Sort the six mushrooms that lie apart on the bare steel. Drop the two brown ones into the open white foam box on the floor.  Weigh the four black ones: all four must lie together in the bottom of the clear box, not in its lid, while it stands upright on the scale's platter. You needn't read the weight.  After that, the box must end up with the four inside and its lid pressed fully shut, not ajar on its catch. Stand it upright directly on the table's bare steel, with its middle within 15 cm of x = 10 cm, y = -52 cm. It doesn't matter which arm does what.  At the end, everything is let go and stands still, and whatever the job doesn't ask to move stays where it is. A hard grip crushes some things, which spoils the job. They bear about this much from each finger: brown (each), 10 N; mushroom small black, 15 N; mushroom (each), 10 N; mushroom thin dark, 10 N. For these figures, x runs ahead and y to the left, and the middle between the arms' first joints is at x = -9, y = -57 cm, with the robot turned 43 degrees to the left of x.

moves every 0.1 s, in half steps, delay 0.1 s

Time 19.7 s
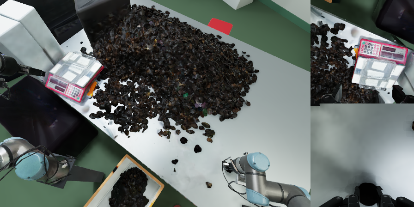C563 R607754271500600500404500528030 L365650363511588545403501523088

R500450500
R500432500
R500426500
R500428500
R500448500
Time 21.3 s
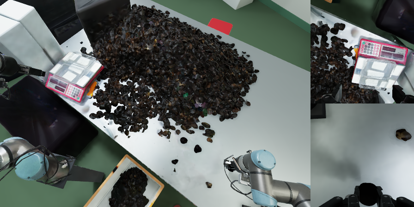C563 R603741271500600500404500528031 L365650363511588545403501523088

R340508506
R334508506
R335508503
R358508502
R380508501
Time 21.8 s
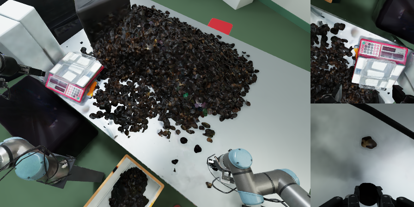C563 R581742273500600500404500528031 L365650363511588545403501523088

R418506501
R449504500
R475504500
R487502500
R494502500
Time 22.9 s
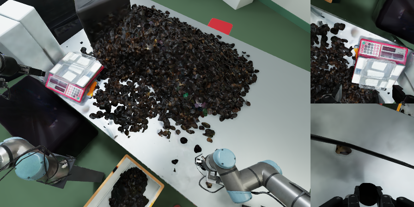C563 R569744273500600500404500528031 L365650363511588545403501523088

R501558497
R501558497
R501544497
R501528497
R501516497
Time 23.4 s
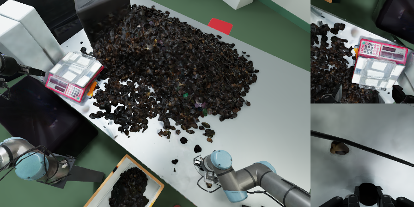C563 R568752273500600500404500528031 L365650363511588545403501523088

R501508497
R501504497
R501502497
hold
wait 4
R500498500500500500519
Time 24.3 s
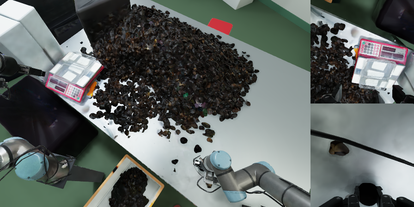C563 R569753273500600500404500528031 L365650363511588545403501523088

R500498500500500500519
R500498500500500500519
R500496500500500500519
R500478500500500500508
R501460502
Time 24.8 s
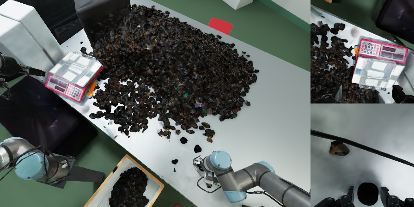C563 R569753272500600500404500528050 L365650363511588545403501523088

R502424508
R505394515
R525406563500494500500
R542426610500488500500
R561460655500484500500
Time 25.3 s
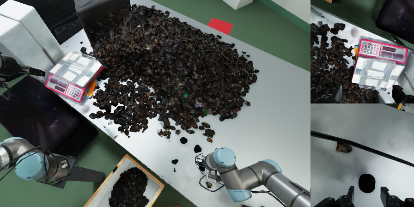C563 R570742275500600500404500528050 L365650363511588545403501523088

R573486684500480500500
R575504686500480500500
R573514678500480500500
R562516650500484500500
R552516626500488500500
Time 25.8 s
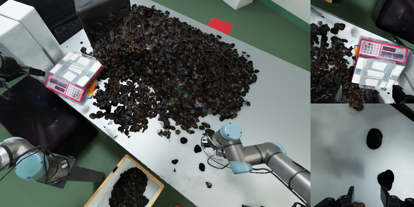C563 R579739300500600500402500518050 L365650363511588545403501523088

R534512586500492500500
R521508552
R511506528
R504504513
R502502508
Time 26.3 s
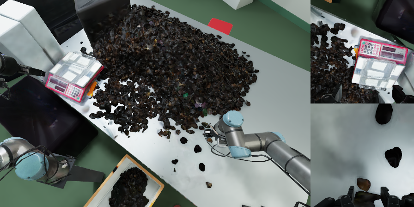C563 R584741312500600500401500514050 L365650363511588545403501523088

R501502504
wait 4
R501512497
R505526496
R506540494
R508550491
R506552492
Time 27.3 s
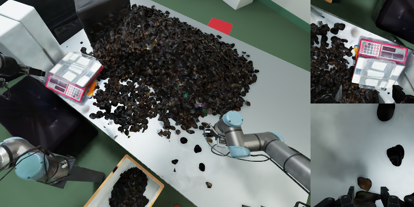C563 R585743313500600500401500514050 L365650363511588545403501523088

R504552492
R503552495
R503552495
R501538496
R501526496
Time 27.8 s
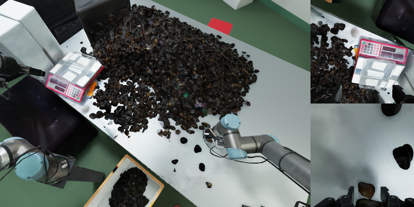C563 R586751313500600500401500514050 L365650363511588545403501523088

R501514496
R501506497
R501504497
hold
hold
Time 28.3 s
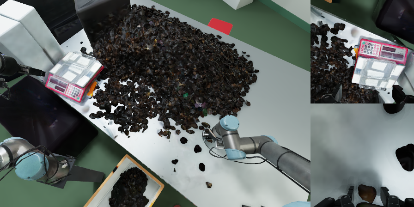C563 R586754312500600500401500514050 L365650363511588545403501523088

R499500498500498500479
R497498499500498500479
R498498501500498500479
hold
R498484501500500500490
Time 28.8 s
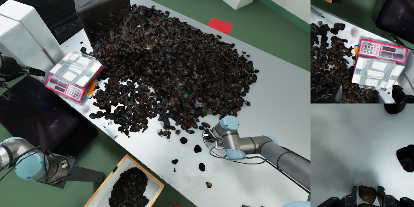C563 R586754312500600500401500513034 L365650363511588545403501523088

R498470501
R499448503
R501430502
R501426502
R501426502
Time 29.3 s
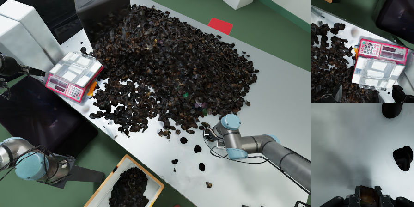C563 R586749312500600499401500513029 L365650363511588545403501523088

R501446502
R501466502
R501482502
R501492502
R501496502
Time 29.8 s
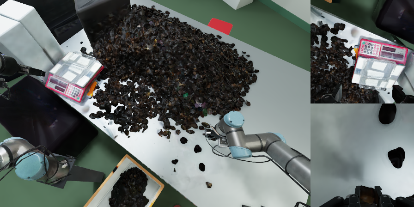C563 R586742312500600499401500513029 L365650363511588545403501523088

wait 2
R485498492
R469500483
R435500462
R406500444
R370502423
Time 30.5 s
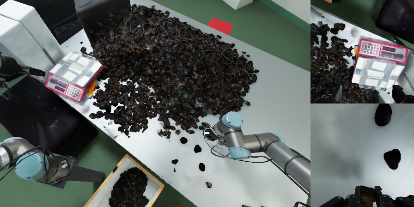C563 R582741311500600500401500514029 L365650363511588545403501523088

R344502408
R323502396
R312502389
R305502385
R302504384
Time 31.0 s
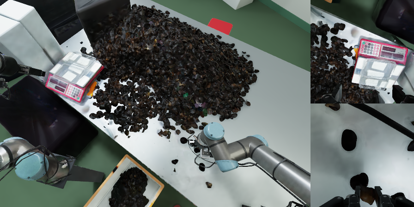C563 R559741297500600500401500514029 L365650363511588545403501523088

R301504382
R301504380
R301504380
R301504380
R301504380
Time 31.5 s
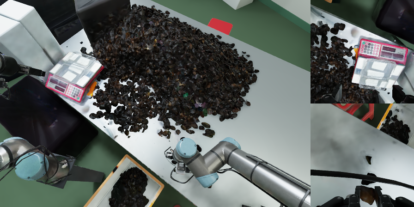C563 R529741281500600500401500514029 L365650363511588545403501523088

R299504381
R299504381
R299504381
R301504380
R300504378
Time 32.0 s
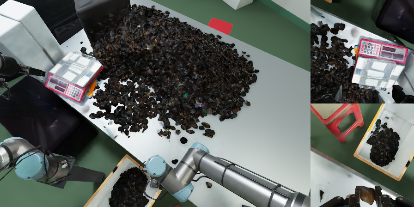C563 R499741263500600500401500514029 L365650363511588545403501523088

R301504380
R303504379
R316506388
R331506395
R360506413
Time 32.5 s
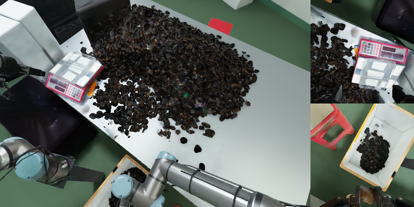C563 R469740247500600500401500514029 L365650363511588545403501523088

R386506428
R425506451
R454506469
R477506482
R491506490
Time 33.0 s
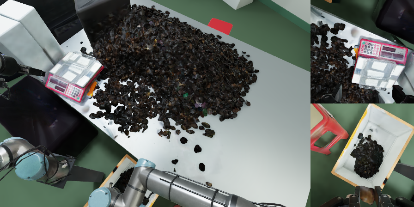C563 R453741237500600500401500514029 L365650363511588545403501523088

R496506495
R499506496
R501504497
hold
hold
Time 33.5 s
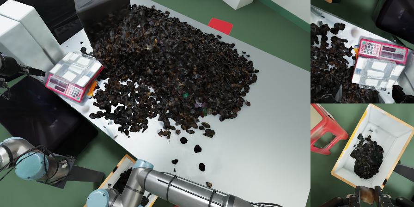C563 R452741236500600500401500513029 L365650363511588545403501523088

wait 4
R499498503
R499496503
R499496503
R499496503
hold
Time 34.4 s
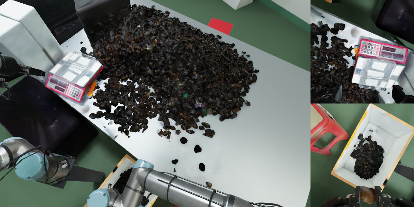C563 R453742236500600500401500513029 L365650363511588545403501523088

hold
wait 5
R499502498500500500518
R499500498500500500518
R500500500500500500518
R500498500500500500518
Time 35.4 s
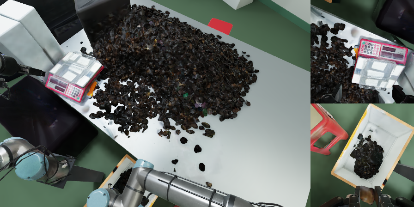C563 R452741236500600500401500513034 L365650363511588545403501523088

R517498501500494500507
R535498503500490500500
R571500506500480500500
R602500511500472500500
R642500517500462500500
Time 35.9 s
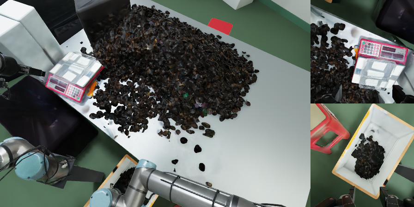C563 R456741236500600500400500509047 L365650363511588545403501523088

R673500519500454500500
R695500523500446500500
R709502522500442500500
R718502523500440500500
R722502522500440500500
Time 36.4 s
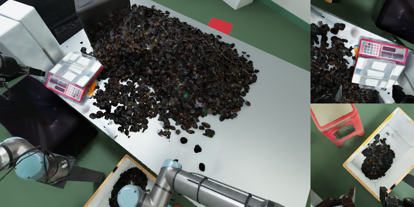C563 R481741240500600500401500485047 L365650363511588545403501523088

R724502522500440500500
R724502522500440500500
R724504522500438500500
R724504522500438500500
R724504522500438500500
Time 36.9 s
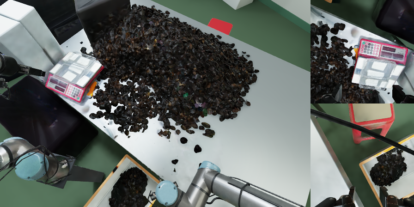C563 R515741243500600500411500455047 L365650363511588545403501523088

R722504522500438500500
R721504520500440500500
R719504521500440500500
R704504518500444500500
R688504514500448500500
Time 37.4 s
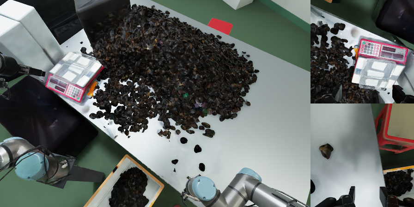C563 R548740248500600500430500429047 L365650363511588545403501523088

R653504511500458500500
R626506507500466500500
R583504504500478500500
R551504500500486500500
R525504500500492500500
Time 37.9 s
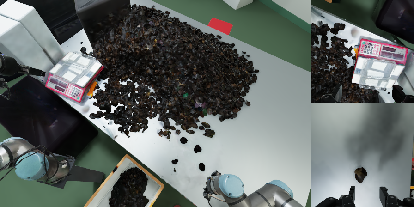C563 R570741250500600500446500416047 L365650363511588545403501523088

R512502498
R506502498
R503502497
hold
hold
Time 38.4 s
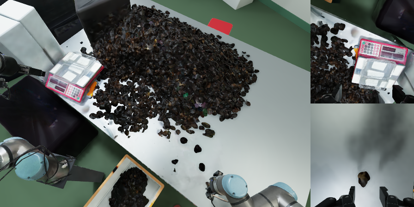C563 R573741250500600500448500414047 L365650363511588545403501523088

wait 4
R506512500
R513524500
R517538501
R521548499500498500500
R516552499
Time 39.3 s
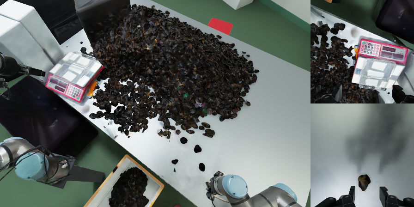C563 R574743249500600500448500414047 L365650363511588545403501523088

R513552500
R508552499
R504552501
R503538501
R501524502
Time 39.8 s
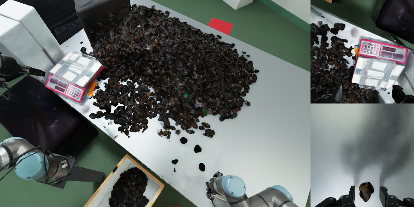C563 R576751249500600500449500414047 L365650363511588545403501523088

R500512500
R500504500
hold
hold
hold
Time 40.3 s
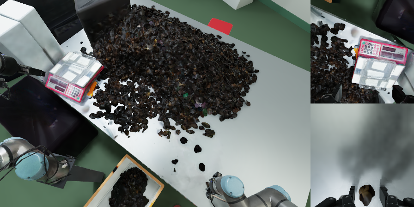C563 R576753249500600500449500414047 L365650363511588545403501523088

R499500503500500500477
R499500503500500500477
R499500503500500500477
hold
R501486502500500500489
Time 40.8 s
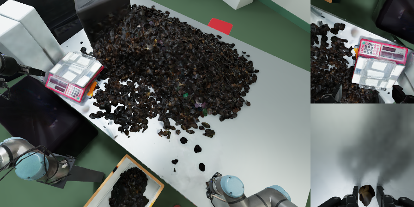C563 R576754249500600500449500414030 L365650363511588545403501523088

R501472502
R500450500
R500432500
R500428500
R501428497
